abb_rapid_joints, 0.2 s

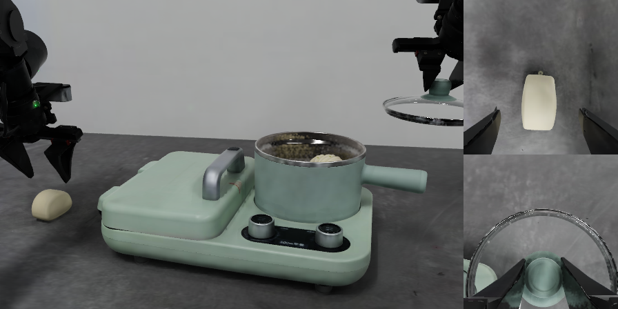R joints 5 84 79 -42 -4 -1, 414 -260 222, 63 8 -77, 13 -99 0, 30. L joints 9 88 59 -42 7 16, 330 337 77, 31 -5 -95, -14 -99 1, 66. Camera -332 -79 337, 94 16 -30, 17 -99 0
T_ROB_R: MoveAbsJ [4.9,84.3,79.5,-41.7,-4.5,-1.0], vmax, fine, tool0;
T_ROB_R: g_MoveTo 30.0;
T_ROB_L: MoveAbsJ [8.8,88.0,59.3,-41.6,7.2,16.1], vmax, fine, tool0;
T_ROB_L: g_MoveTo 65.5;

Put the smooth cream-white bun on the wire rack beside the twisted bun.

T_ROB_R: g_MoveTo 0.0;
T_ROB_L: MoveAbsJ [9.4,89.9,58.0,-38.3,8.5,20.1], vmax, fine, tool0;
T_ROB_L: g_MoveTo 66.2;
